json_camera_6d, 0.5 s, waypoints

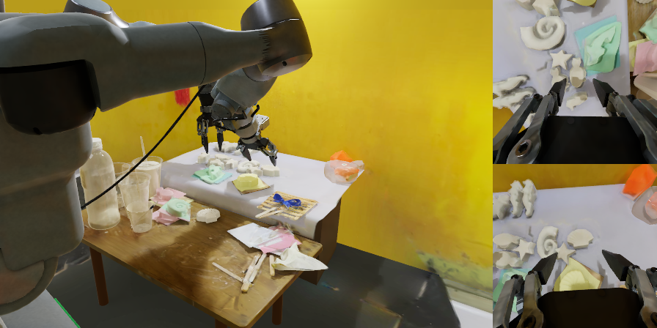R 50 -5 1190, 30 58 76, 86 18 -48, 86. L -109 -50 1274, 6 96 29, -77 23 -60, 50. Camera 540, 1 -93 -37
{"right": {"position": [0.050, -0.005, 1.190], "rotation": [0.418, -0.794, 0.442, 0.857, 0.183, -0.481], "gripper": 0.086}, "left": {"position": [-0.109, -0.050, 1.274], "rotation": [0.635, 0.183, -0.750, -0.770, 0.229, -0.596], "gripper": 0.050}}

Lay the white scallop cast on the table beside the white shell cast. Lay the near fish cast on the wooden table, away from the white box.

{"right": {"position": [0.060, -0.010, 1.203], "rotation": [0.467, -0.791, 0.395, 0.818, 0.217, -0.532], "gripper": 0.087}, "left": {"position": [-0.111, -0.051, 1.277], "rotation": [0.635, 0.193, -0.748, -0.771, 0.230, -0.594], "gripper": 0.050}}
